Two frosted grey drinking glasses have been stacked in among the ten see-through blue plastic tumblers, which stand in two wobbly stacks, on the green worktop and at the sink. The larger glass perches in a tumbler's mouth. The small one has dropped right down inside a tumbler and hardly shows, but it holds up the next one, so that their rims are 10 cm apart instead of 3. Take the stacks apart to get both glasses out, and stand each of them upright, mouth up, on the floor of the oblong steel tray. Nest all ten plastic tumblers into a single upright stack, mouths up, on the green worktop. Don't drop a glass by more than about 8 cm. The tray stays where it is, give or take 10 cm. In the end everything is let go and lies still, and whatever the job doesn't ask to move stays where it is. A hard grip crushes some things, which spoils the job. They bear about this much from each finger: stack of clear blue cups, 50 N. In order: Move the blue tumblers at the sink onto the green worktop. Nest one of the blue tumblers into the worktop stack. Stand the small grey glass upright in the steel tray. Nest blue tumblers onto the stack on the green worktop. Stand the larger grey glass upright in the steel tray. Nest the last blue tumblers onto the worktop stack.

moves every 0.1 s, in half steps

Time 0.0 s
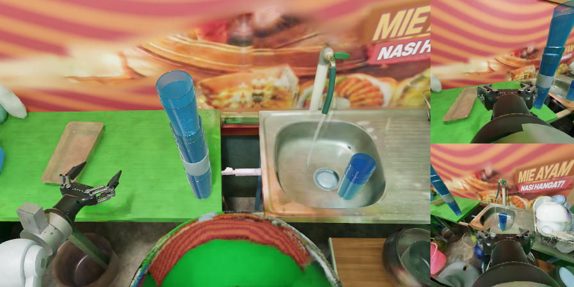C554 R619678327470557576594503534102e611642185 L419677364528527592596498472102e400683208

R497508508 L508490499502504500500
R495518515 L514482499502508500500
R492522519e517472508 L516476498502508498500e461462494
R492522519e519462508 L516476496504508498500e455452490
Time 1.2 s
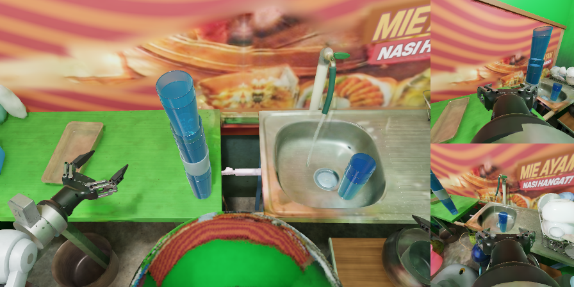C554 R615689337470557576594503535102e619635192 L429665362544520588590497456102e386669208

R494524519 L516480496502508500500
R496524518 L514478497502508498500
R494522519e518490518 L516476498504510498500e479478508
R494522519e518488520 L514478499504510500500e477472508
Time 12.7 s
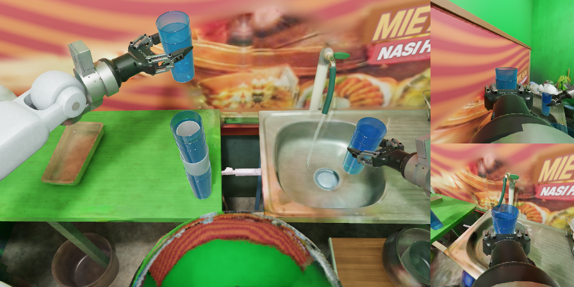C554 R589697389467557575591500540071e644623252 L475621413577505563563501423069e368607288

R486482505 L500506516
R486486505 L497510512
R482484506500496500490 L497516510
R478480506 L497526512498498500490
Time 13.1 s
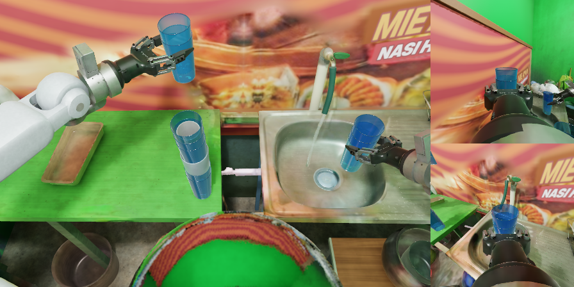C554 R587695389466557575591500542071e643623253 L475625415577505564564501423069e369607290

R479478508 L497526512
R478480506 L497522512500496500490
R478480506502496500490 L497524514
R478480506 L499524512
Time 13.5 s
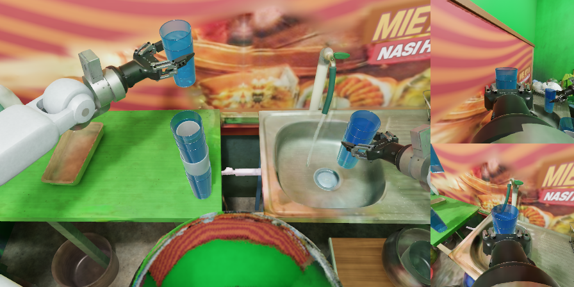C554 R583692390465557574590500543071e643622254 L474630417576506565565501424069e369607292

R478480506 L499524512
R484484506 L497514508
R482488506 L499514506500498500490
R480488506500498502490 L499518508
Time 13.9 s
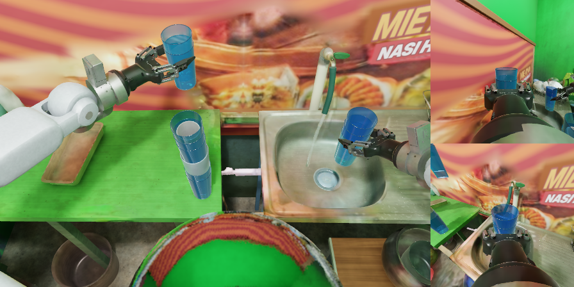C554 R581690391464557574590500543071e643621256 L474635419575506566566500425069e370608293

R476484504 L501526508
R478484506502496500490 L499528508500498500490
R477484506 L497526508
R477484508 L499526506500498500490
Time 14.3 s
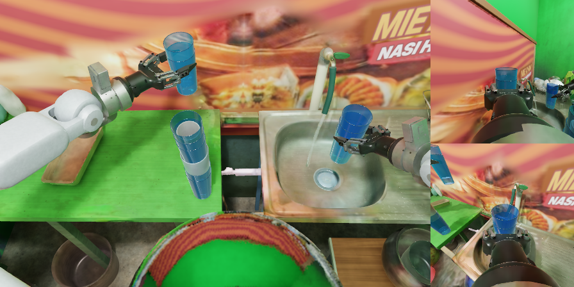C554 R577688392463557574590500544071e643619258 L474641420575506566566500425069e371609295

R475482507502496502490 L499526508
R477484506 L499524508500498500490
R482488506 L497516506
R482488506 L497514506
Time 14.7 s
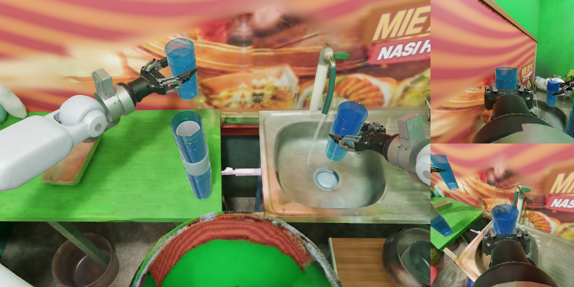C554 R574686393462556573589501546071e643618260 L474646421574507567567500426069e372610297

R478488506500496500490 L499520508502498500490
R475486507 L499526508
R477486508 L499528508500498500490
R479486508 L497524510
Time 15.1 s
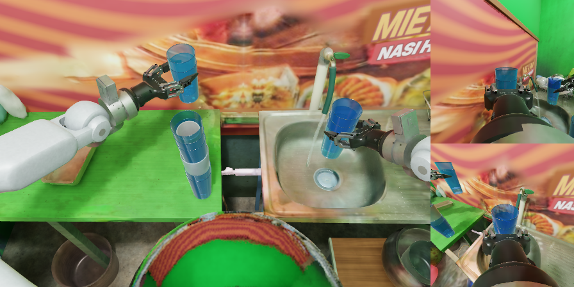C554 R570684394461557573588501547071e642616263 L474651422573506568568500427069e372611299

R477488506502496500490 L499526508500496500490
R475488507 L497526508
R477488506 L501526506
R484492506 L501516506
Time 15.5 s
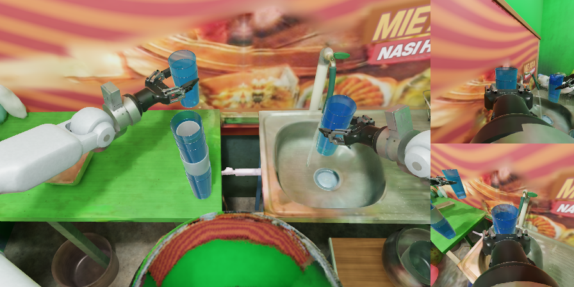C554 R567682395460556572588500548071e642615266 L474657423572507569569500428069e374613301

R482494504500496500490 L499514506
R478492504 L499518508500498502490
R479488508e497500514 L499526508
R479490508500498500490e497500514 L499526508
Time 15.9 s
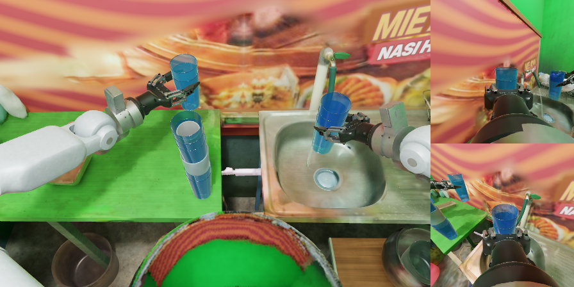C554 R563681396459557572587500550071e641614269 L474661424572508569570500428069e375614303

R477490506 L497526508500498500490
R478492506500496502490 L497526508
R478490506 L499524508
R481490508 L499526510500496500490
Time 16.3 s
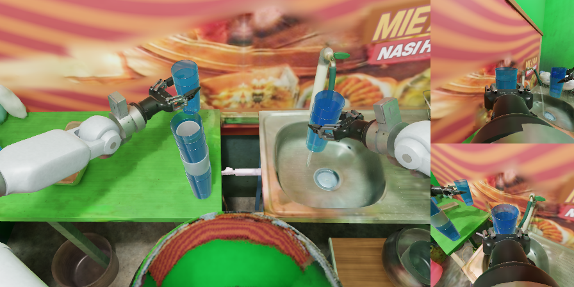C554 R559679397457557571586501551071e640613271 L473667425571508570570500429069e376616305

R486492505 L497516508
R484494506502498500490 L500516504
R480492506 L499520506
R477488506500496500490 L499526506
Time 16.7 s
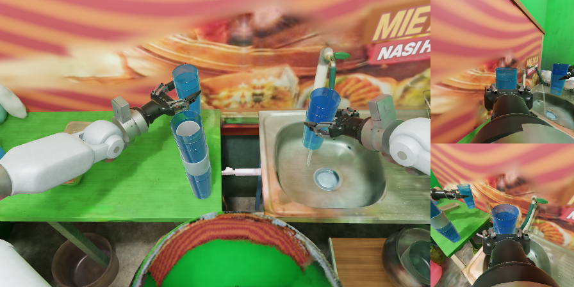C554 R556678398457556570585501552071e639612274 L473672426570508571571500430069e377617307

R477488506 L499526508
R479488508 L499526508
R481488508 L499526506500498500490
R479490508502498500490 L497524508
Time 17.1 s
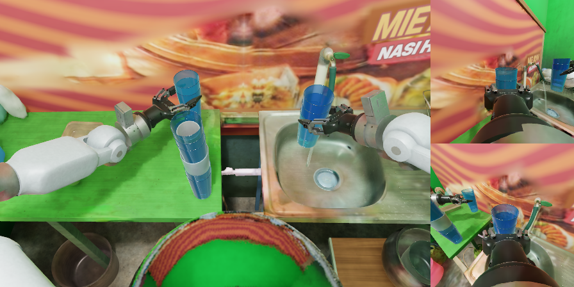C554 R552676399456557570585500553071e638610277 L473678427570508571572499430069e379620309

R477490506 L499526506
R484492506 L499516506
R486492505500496500490 L498514504
R482492506 L501518506
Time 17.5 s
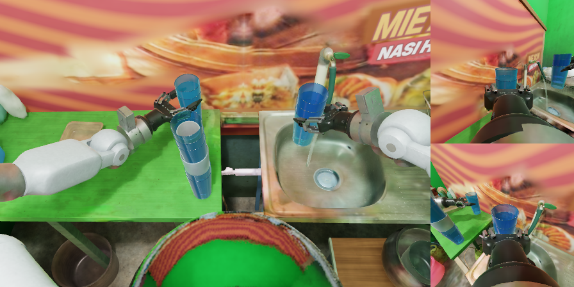C554 R548675400455557569584500555071e637609279 L473683428569508571572500430069e380622311

R481488510 L500526504
R479488508502498502490 L498526504500498500490
R479490508 L499524506
R479492508 L499524506
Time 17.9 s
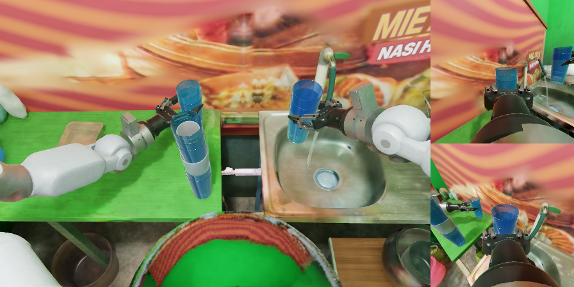C554 R544674401453556568583501556071e636607282 L473689428569509572572499431069e382624313

R479490508500498500490 L499524506
R479488508 L497524506
R489492507 L500512504
R485490508502498500490 L498512504
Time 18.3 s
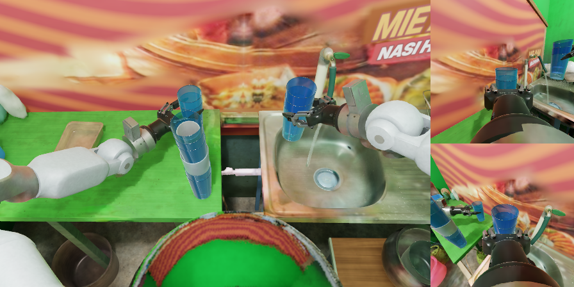C554 R541672402453556568582501557071e634606285 L473694428569509572572499431069e383627315

R479490510500496500490 L498516504
R471486509 L498524504
R473486511 L498522504
R473488511502496500490 L500520504
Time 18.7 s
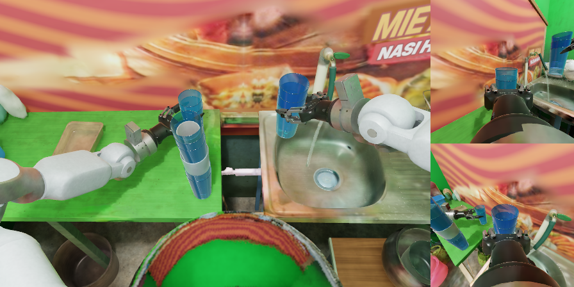C554 R536670403451557567581501559071e632604289 L473699428569509572572500431069e385630316

R475488510 L500520504
R475488510 L498514504
R471486511500498500490 L499510506
R471488509 L499506506
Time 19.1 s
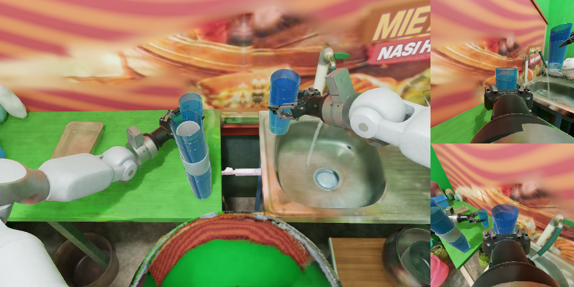C554 R531668405450557566580500560071e630602293 L473703428569509572572500431069e386632317

R473488511500496500490 L500506504
R473488511 L498506504
R473488511502498502490 L500506504
R473490511502496500490 L500506504e511498509
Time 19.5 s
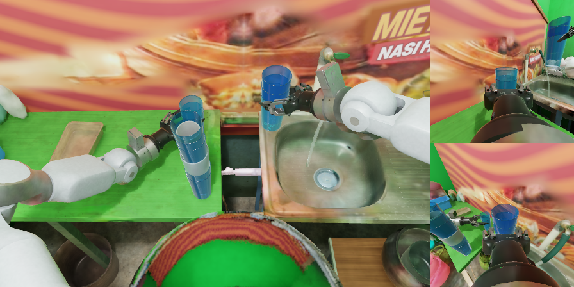C554 R525666406448556565578500562071e627601296 L473705428569509572572499431069e387633318

R473492511 L500506504e511498509
R473488511 L500506504
R471490511500498502490 L498504504
R471490511500496502490 L498506502
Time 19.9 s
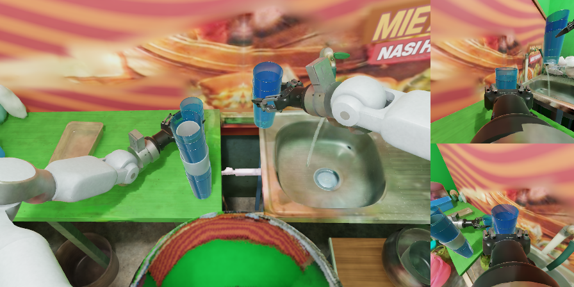C554 R520664408447556563577501564071e624599300 L473707428569509572572500431069e388634319

R473490511 L498506504
R473490511500496500490 L498502504502498500534
R471492511 L498502504500498500534
R471492513 L500502500500500500527
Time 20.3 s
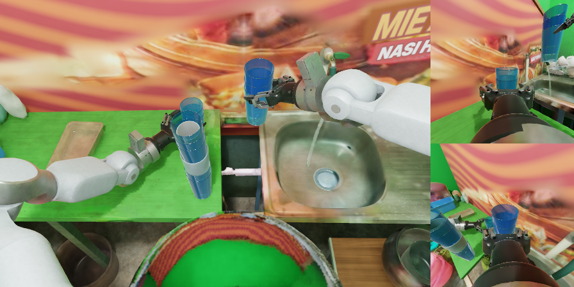C554 R514663410446557562576501566071e620598304 L473708428568508572573500431096e389634319

R471492511502498500490 L502500500500500500509
R471494511502496500490
R473492513
R471492513500496500490
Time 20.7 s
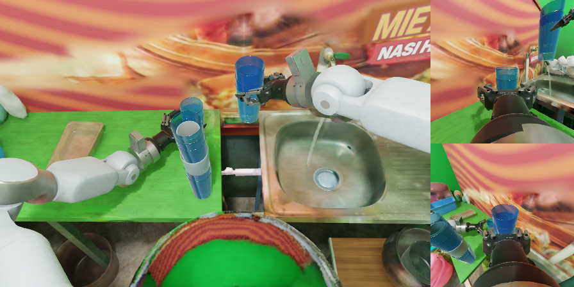C554 R509662411444557561574500567071e617597308 L473708429568508573573500431101e389634319

R471492513
R471494513
R471496511502498502490
R471496511502496502490
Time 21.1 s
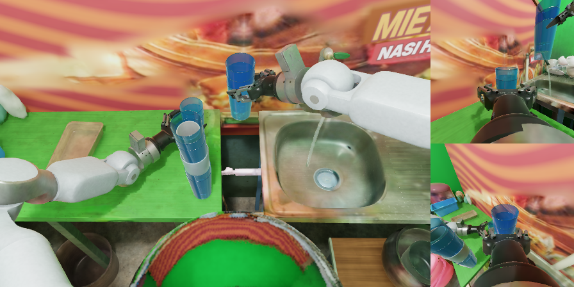C554 R503661413443556560573501569071e613596311 L473708429568508573573500431101e389634319

R473496511e475488516
R471494513500498500490e474486517 L498498496
R471496513500496498490 L493496493
R473496515 L489496491
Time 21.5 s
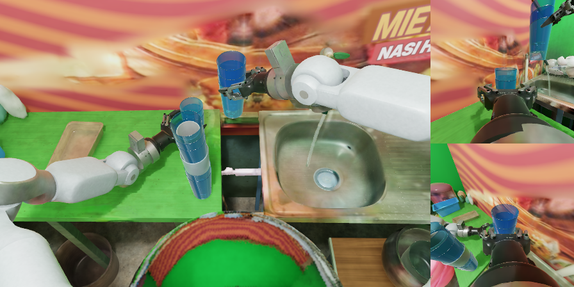C554 R497661415442557558571500570071e608595315 L472707428569508572573500431101e388634319

R471496513502498500490 L487496491
R471498511500498502490 L489494491
R471496513500496502490 L489494491
R471496513 L487494487
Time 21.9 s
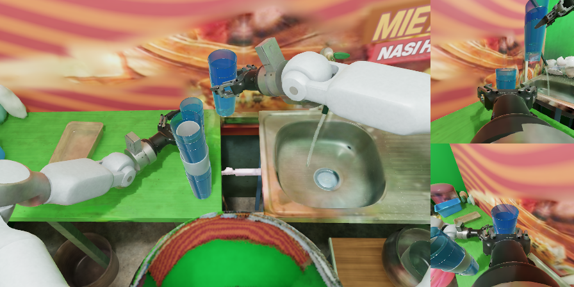C554 R492661417440556557569501572071e604595318 L471706426569508572573500431101e386632317

R473498513 L482492482
R471500513502498500490 L478490480
R471500513 L480490482
R471498513500496500490 L482490482
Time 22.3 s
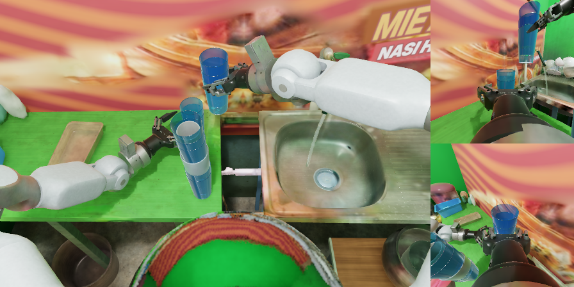C554 R486661418439557556568500573071e600595321 L467705422568508572573500431101e382630314

R471498513 L482490480
R475498514 L480490480
R475500510502498500490 L480490480
R477502510 L480490480
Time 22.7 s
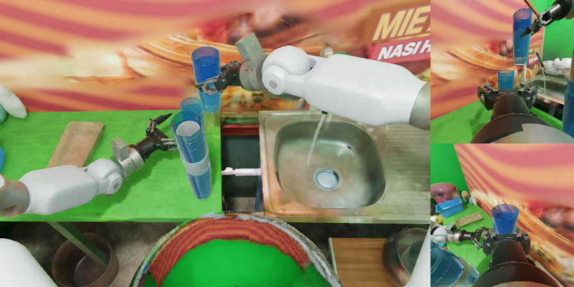C554 R481661420439557555567500574071e595596324 L463702418568508573573500431101e379628310

R477500510500498502490 L482490478
R477498510500498502490 L482490478
R477498512 L482490480
R475500510502498500490 L480490480
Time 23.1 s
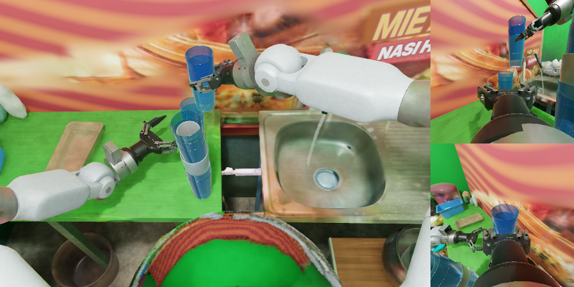C554 R477662422438557554566500575071e592596326 L459700414568508573573500431101e375627305

R483500508 L486494485
R485498508500498500490 L486494485
R485498510 L486492483
R481498508502498502490 L482494482
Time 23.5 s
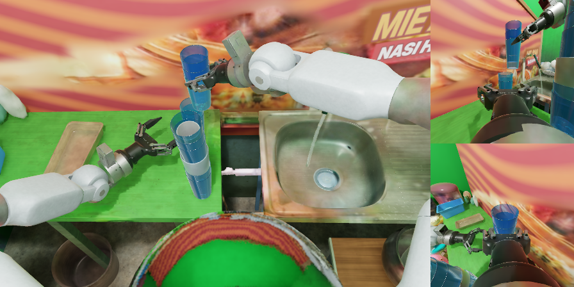C554 R474662423437557553565500576071e589597327 L456698411568508573573500431101e373626301

R482500506 L486494483
R485500508500498500490 L486494485
R485498508 L487494487e486504477
R489498507 L489498487e488506477
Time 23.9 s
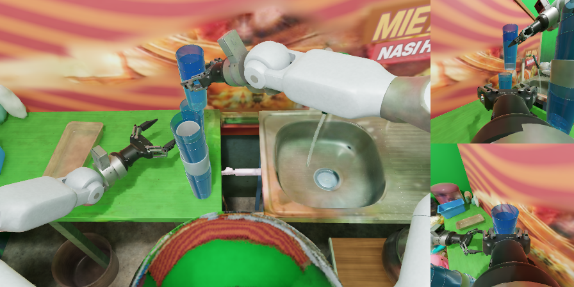C554 R471662424436557552564501577071e586597328 L454697408568508573573500431101e370625297

R488500505 L491496489
R490500505502498500490 L491496491
R490498505 L491496493
R495498507 L493498495
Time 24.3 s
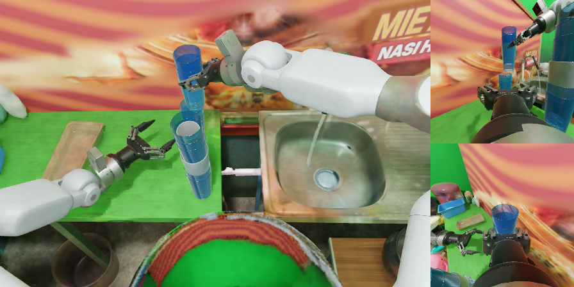C554 R469663424436557552563500578071e585598329 L452696407568508573573500431101e369625295

R492498505 L495500494
R492498505 L493500493
R490500505 L491498493
R490500505 L491498493
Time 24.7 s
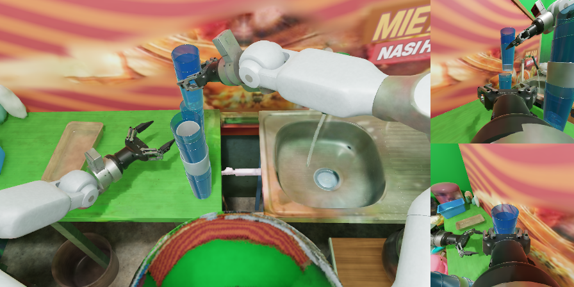C554 R468663425436557552563500578071e584598330 L451696406568508573573500431101e368625293

R490498505500498502490 L493498493
R490496505 L493498491
R491498507 L491498491
R488498505 L491498493
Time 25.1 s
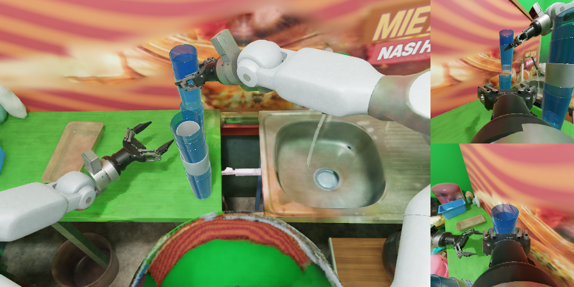C554 R466663425435556551562501578071e582599330 L450695404568508573573500431101e367625291

R488498505 L493498493
R491498507 L493498493
R494498505e498510504 L495500494
R498496502e502510502
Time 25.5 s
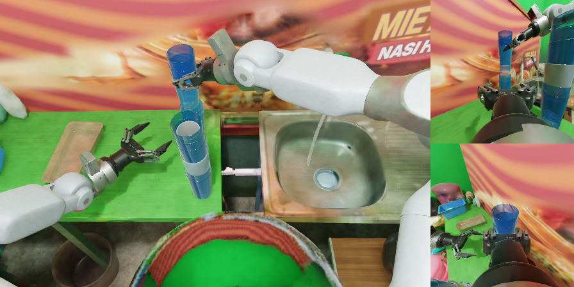C554 R465663426435556551562501578071e581600331 L449695403568508573573500431101e366625290

R500496504
hold
hold
hold
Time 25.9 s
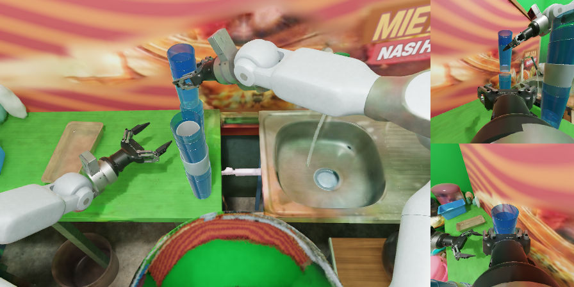C554 R465663426435556551562501578071e582600331 L449695403568508573573500431101e366625290

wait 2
R500512502
R500524502496500500490
R502524500
R502524500
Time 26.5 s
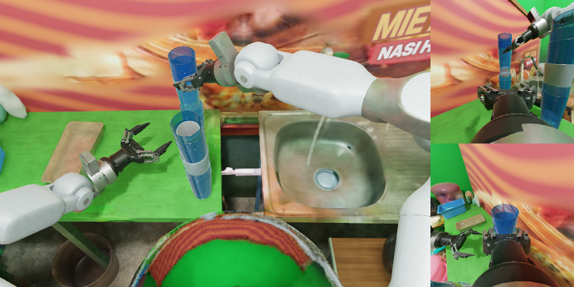C554 R465666427435556551562502578071e581602332 L449695403568508573573500431101e366625290

R500526500
R500534498
R502534500
R502524500
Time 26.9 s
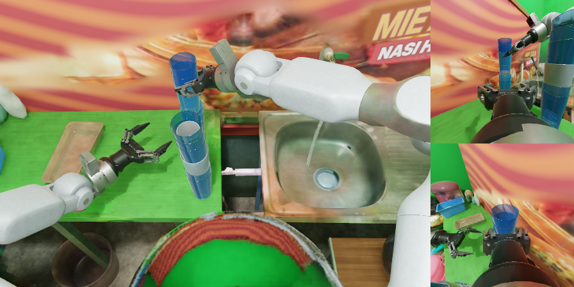C554 R465672427435557550562502578071e581605333 L449695403568508573573500431101e366625290

R500524498e505526506
R498526500e505530506
R500532498
R502530500
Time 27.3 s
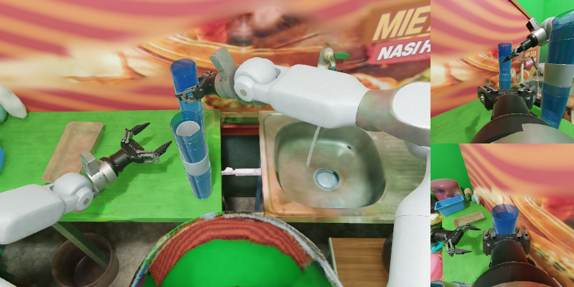C554 R465677426435557550562502578071e581609334 L449695403568508573573500431101e366625290

R502524502
R502528502
R500530500
R500534498e504532504
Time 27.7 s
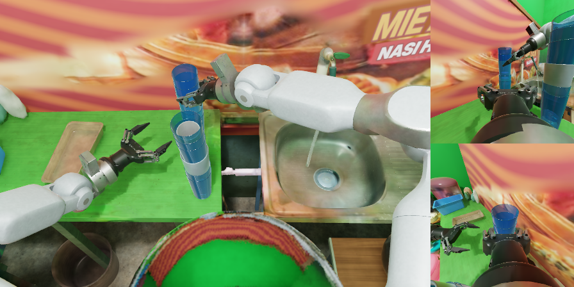C554 R465682427435557551562502578071e581612334 L449695403568508573573500431101e366625290

R502534498e504534504
R502526500
R500524502
R500526502
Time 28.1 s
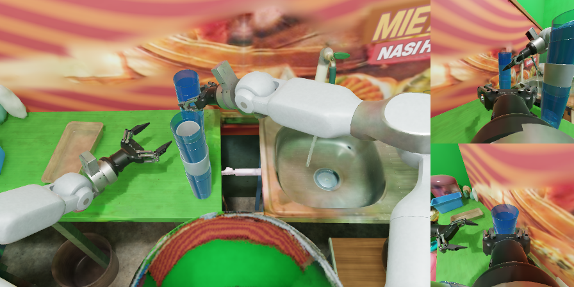C554 R465687427435556551562502578071e581616335 L449695403568508573573500431101e366625290

R500532498
R500526498
R500514498500500500530
R498504498500500500530
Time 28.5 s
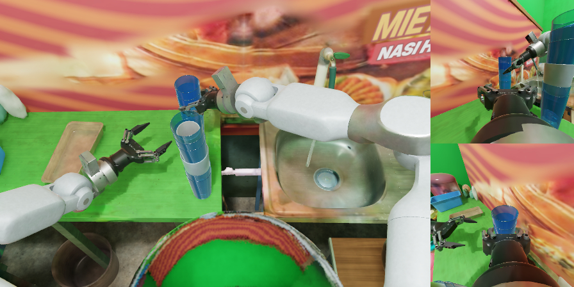C554 R465691427435556551562502578084e581618335 L449695403568508573573500431101e366625290

R500502498500500500525
R500504496500500498508
R500504496
R498502496
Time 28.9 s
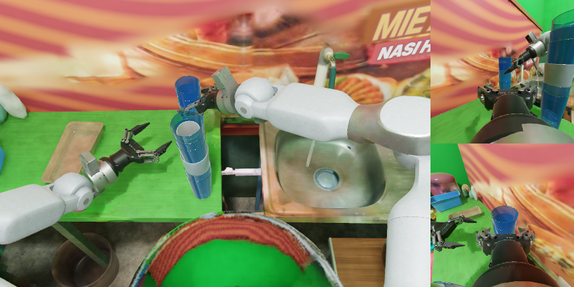C554 R465691427435557551563501578100e581618335 L449695403568508573573500431101e366625290

hold
hold
R511490491
R522480482
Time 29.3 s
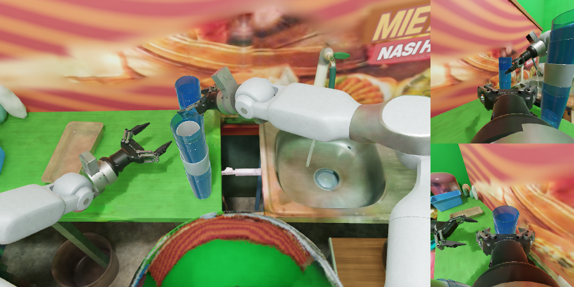C554 R466690426435557551562501578100e583617334 L449695403568508573573500431101e366625290

R543464468
R554452457
R563442446503498506500e592478455
R566438439505496510500e601486444
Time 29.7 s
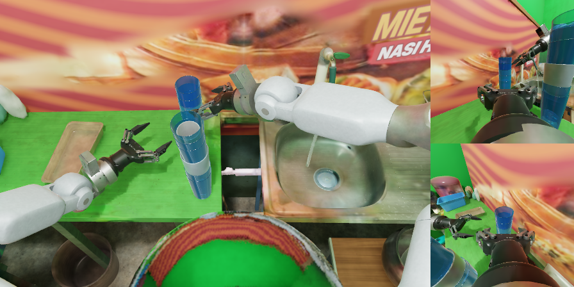C554 R478681417434555551562501578100e597613327 L449695403568508573573500431101e366625290

R572440435509496513500
R568438433514494517500
R567442429512492517500
R569446429512492517500
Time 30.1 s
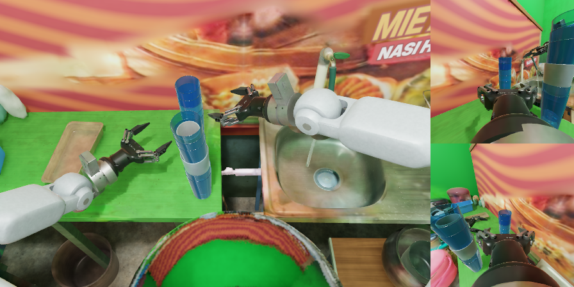C554 R492668404426542553558501581100e617612312 L449695403568508573573500431101e366625290

R563442425514494519500
R556446418514494519500
R532464435510494515500
R512482459505498510500
